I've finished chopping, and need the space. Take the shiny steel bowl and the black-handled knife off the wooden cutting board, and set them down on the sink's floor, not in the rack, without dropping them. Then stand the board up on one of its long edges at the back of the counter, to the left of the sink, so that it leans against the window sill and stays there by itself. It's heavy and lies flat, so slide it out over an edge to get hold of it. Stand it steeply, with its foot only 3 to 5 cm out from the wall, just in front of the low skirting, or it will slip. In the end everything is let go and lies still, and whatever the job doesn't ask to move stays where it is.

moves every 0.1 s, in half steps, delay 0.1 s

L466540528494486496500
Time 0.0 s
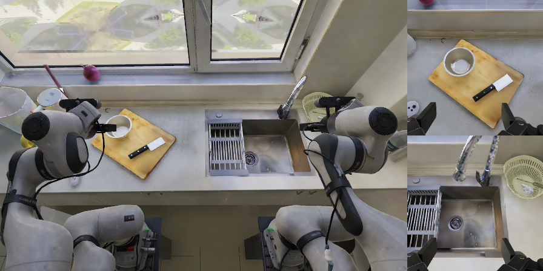C561 R611688368502588548600498500088e596642217 L402687367499587550600500502089e428640217

L431582556488470493500
L401616582481458491500
L384638597477452489500
L378644606475450488493
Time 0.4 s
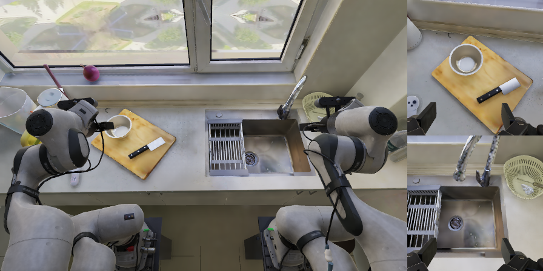C561 R611688368502588548600498500088e596642217 L394697372496589546599497515089e429632227

L377640612475450488493
L379634616475450488492
L381630618477452489500
L381630620477452489495
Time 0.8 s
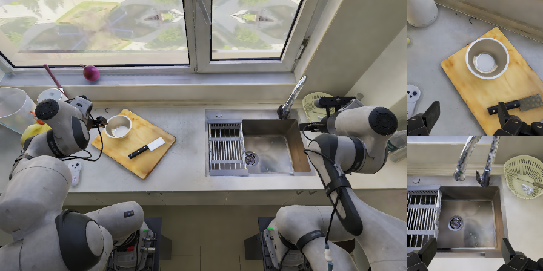C561 R611688368502588548600498500088e596642217 L378717384492594534592494539080e424617257

L383630618477452489500
L383628618479452491494
L383628618479452491500
L383630618482454493494
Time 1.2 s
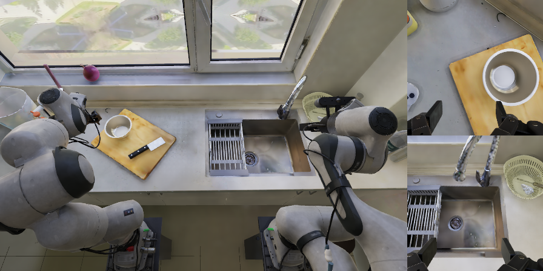C561 R611688368502588548600498500088e596642217 L362735397492597521580494560074e413615290

L385632613481454491500
L394642601479456491495
L403648590479458491500
L432650568484466493500
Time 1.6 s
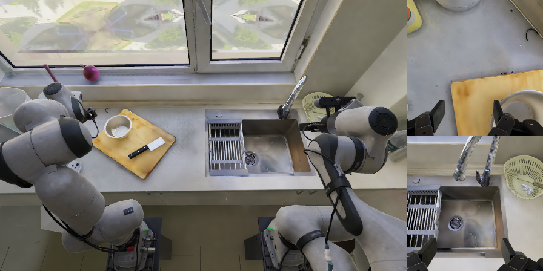C561 R611688368502588548600498500088e596642217 L347755410492599510564497576068e402625316

L457650549488472493500
L484598527494484494500
L497544516500492498500
L497502514
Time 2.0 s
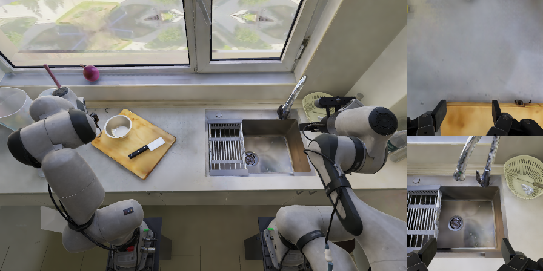C561 R611688368502588548600498500088e596642217 L342776414494600502556502583066e395639332

L499480514506496502500
L499478514504496500500
L501482510
L502484508
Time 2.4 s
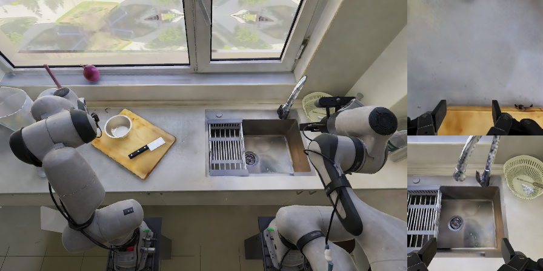C561 R611688368502588548600498500088e596642217 L341777415494600502556502583066e394640333

L502486506
L504488504
L504490502
L504494500
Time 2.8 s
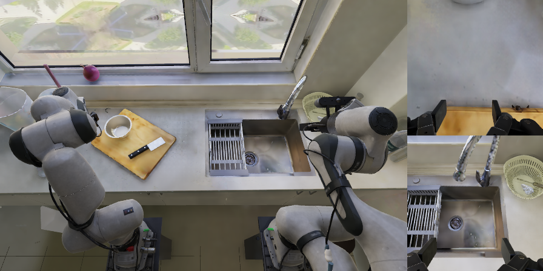C561 R611688368502588548600498500088e596642217 L341776416494600503555500584066e394640333

L504498498
L504500496
L504502496
L504502496
L504502496
L502502496
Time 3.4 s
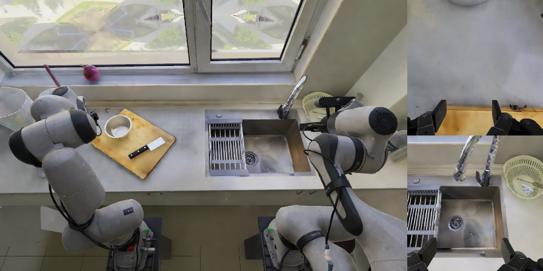C561 R611688368502588548600498500088e596642217 L341775416494600504554500584066e395639332

L500500496
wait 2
L496530498
L494560500
L492578502
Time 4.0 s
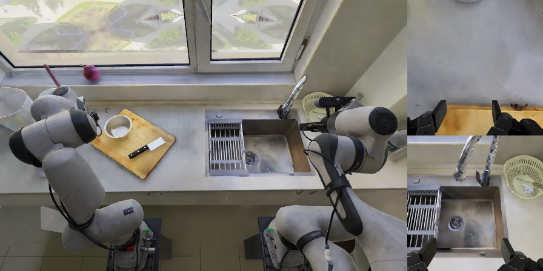C561 R611688368502588548600498500088e596642217 L342776415495600503554501584066e394640333

L487586509
L485568517504500504500
L483544521506502504500
L484522525506502504500
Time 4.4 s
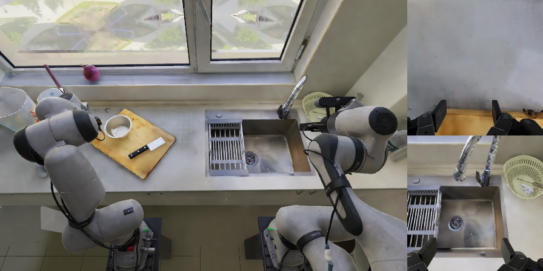C561 R611688368502588548600498500088e596642217 L343786413496600500553502584066e393644336

L484510527506502504500
L501508510506500504500
L517510491506500504500
L528510466504494502500
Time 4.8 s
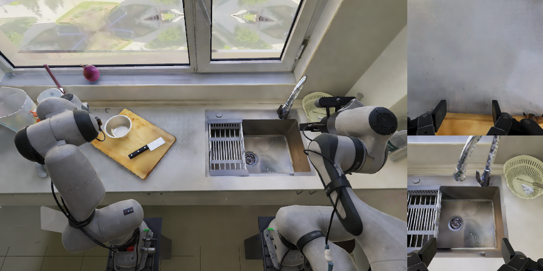C561 R611688368502588548600498500088e596642217 L342787414495600502553501584066e393644336

L537508446504490502500
L545500421502482500500
L558498398500478500500
L567498388498476498500
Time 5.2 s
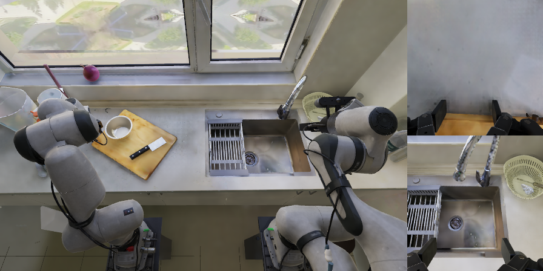C561 R611688368502588548600498500088e596642217 L344788409493600504549500587066e394642335

L573498387498476498500
L575496391500476498500
L574494397500476498500
L576492401500476498500
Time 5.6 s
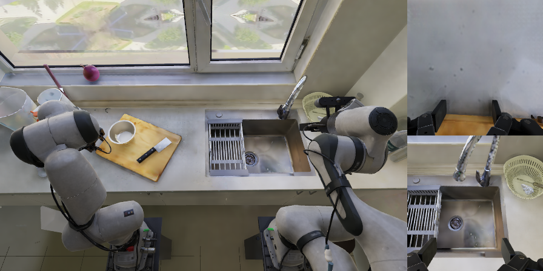C561 R611688368502588548600498500088e596642217 L351789396493600502538501592066e398636331

L576492405500476500500
R436526502494504500500 L578492409502478500500
R372554506488508503500 L581492411502478500500
R330572509486512503500 L583492413502478498500
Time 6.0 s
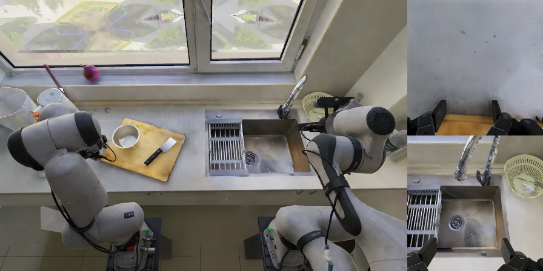C561 R607690368502588547600498499088e596641218 L359789384493600501527501596066e403631326

R320578509484512503500 L585492415500478498500
R326578513486514505495 L587492420502478500500
R329576515484514507495 L589492422502478500500
R329574517484514507495 L593492424502480500500
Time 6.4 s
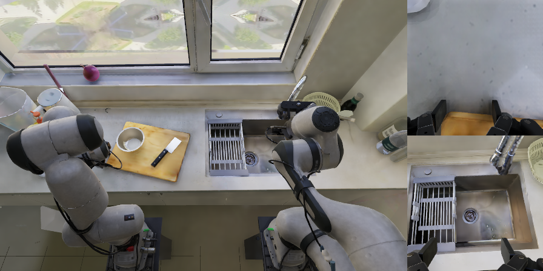C561 R580701368504592540600498494085e596635223 L368789373493600500515501599066e407627322

R327572517482514507500 L594492426500480500500
R325568519482514507500 L592492430500482498500
R323568521482514507500 L588492436502482498500
R321568521482514507500 L565492456502490500500
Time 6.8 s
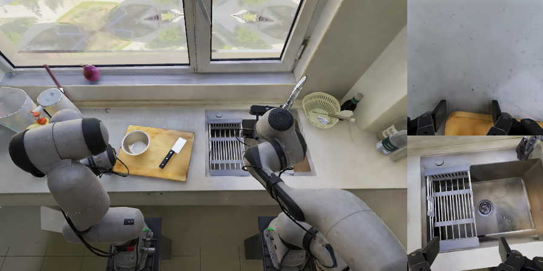C561 R556712368505594534599499488083e593626236 L379789363493600499503501600066e412624319

R317570522480514507500 L544492473
R319570523480514507494 L527492488
R323570527481514509494 L518492495
R335566528482514507495 L504444498
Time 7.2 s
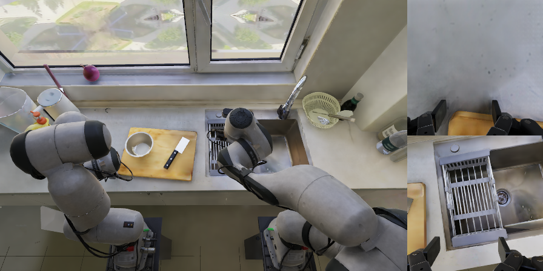C561 R530722368505596527598500483079e586618255 L384788359493600498499502600066e415622316

R345562528482512507500 L490394499
R351558527482512507500 L480358505504508498500e443436291
R355554527484512507500 L474336508504510494500e418444253
R349558526482512507500 L465324514503522492500e410462247
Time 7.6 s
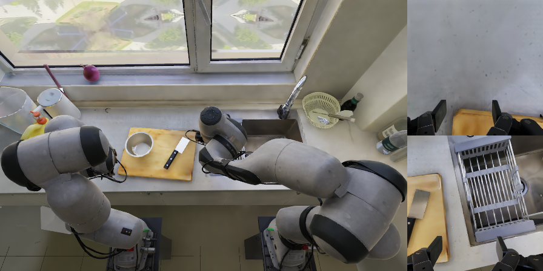C561 R509732370505598521598500478076e580615279 L382779359490599498502502600066e414619305

R345560522480514507500 L451322525503532492500
R339566518478516507495 L442334540504548494500
R335570516478516505495 L431350546502562496500
R337578516478516503494 L421368549500568500500
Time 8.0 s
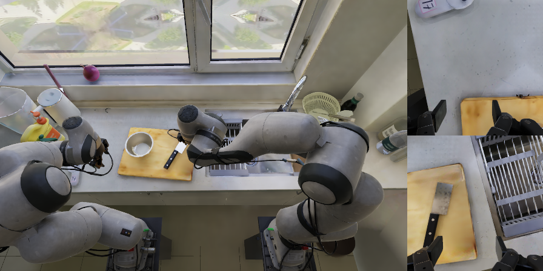C561 R487739372502599515596503473073e577620306 L377756363495600500519501598066e404615276

R343582518480514501500 L419380551498572502500
R361596519482514499500 L423390551496570502500
R379606520484514499500 L425394553494566502500
R417618519486514497500 L433406546494558502500
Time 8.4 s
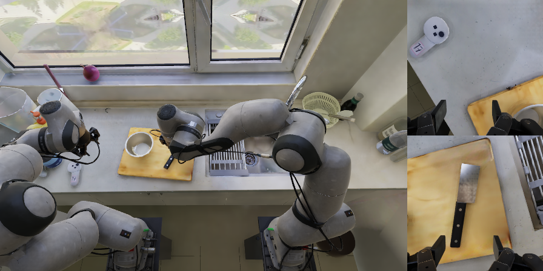C561 R465751372499600505595503468069e567634326 L368739370497600503551500586066e399616267

R449624519488512497500 L439414542496550502500
R483584517494508496500 L456444527496532502500
R501542518 L469468514496516502500
R503506518 L478484505496506502500
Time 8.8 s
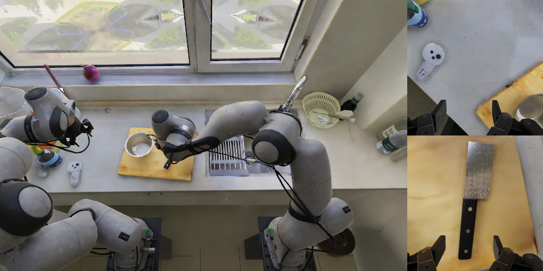C561 R459769372500600498593499464069e559647335 L362729375497600503569500572066e397617268

R501488516506502500500 L480488501
R499484512506502500500 L480488501
R501486510 L478488503
R501488508 L478488503
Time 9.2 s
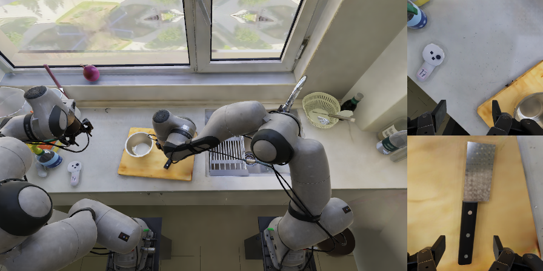C561 R459770373500600497593499463069e559648336 L362729375497600502570500571066e397617268

R501488508 L480488503
R502488508 L484492503
R502490504 L490496503
R502494502 L496500502
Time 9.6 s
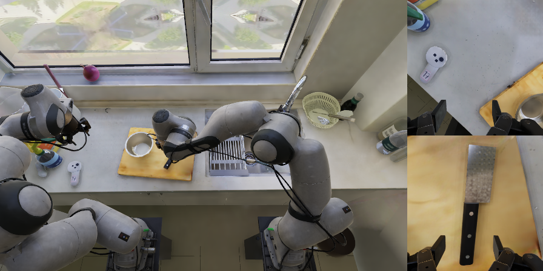C561 R459769374499600499593500463069e559648336 L360727375497600502571501571066e397617268

R504498502
R506502500
R506504500
R506504498
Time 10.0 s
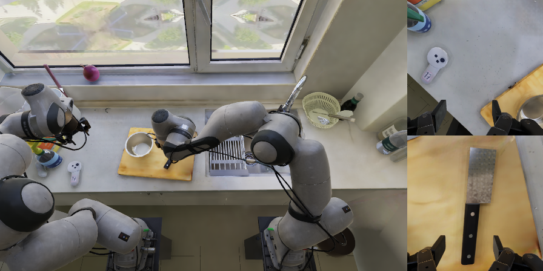C561 R459768374500600500593500463069e558647335 L359728376496600501571502571066e398616269

R504502498
R504500498
R502500498
hold
R500532500500506500495
R498564504500512500495
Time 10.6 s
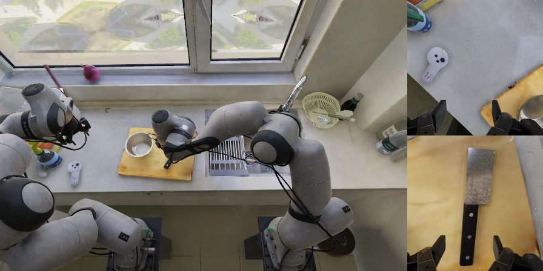C561 R459769374500600500593500462068e558648335 L359728376496600501571502571066e398616270

R494584504500514500491
R486592503498514502500
R482572501498510504493
R480548503498506504500
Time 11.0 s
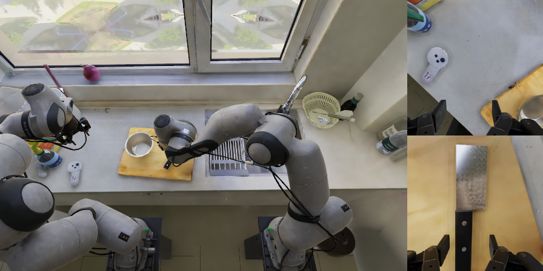C561 R461778374502600501590499457058e556650335 L359728376496600501571502571066e398616270

R478526505498504504460
R478512507498502504460
R478510507498502504460
R480512505498500502460
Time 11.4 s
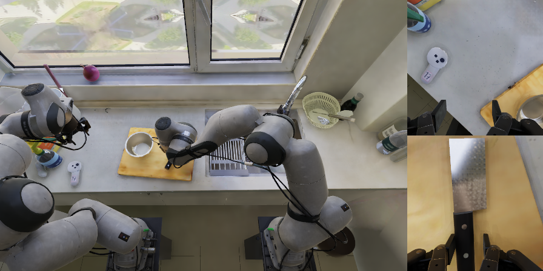C561 R461781375501600501589499455037e555652336 L360727376496600501571502571066e398616269

R484514503498500502468
R488514501498500502471
R492514499498500500471
R494514496498500500471
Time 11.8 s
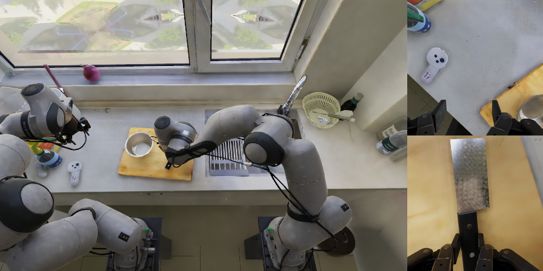C561 R459780375500600501589500455029e554653336 L360727376496600501571502571066e398616269

R496514496
R498514496
R498514496
R498514496
R522466497498502500490
R544418499498504500490
R612412503498512500490
R681410505498520498490
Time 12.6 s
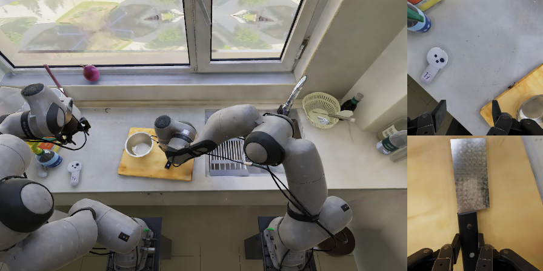C561 R460779376499600500588501453029e556651336 L360727376496600501571502571066e398616269

R727434502500522498490
R744460497502522498490
R742472487502520498490
R731474481502518498490
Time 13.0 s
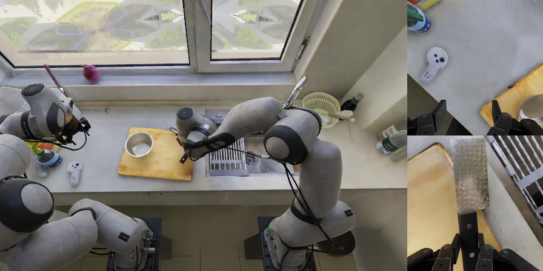C561 R485774380499600498582500442029e570639333 L360727376496600501571502571066e398616269

R721470482504518498490
R716464486506518498490
R714462489506518498490
R714464491506518496490
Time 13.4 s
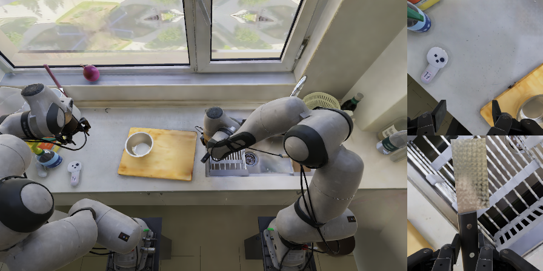C561 R514775381498600497575499434029e581629326 L360727376496600501571502571066e398616269

R714466493506518496490
R712470493506518496490
R710478491506516498490
R706482491508516498490
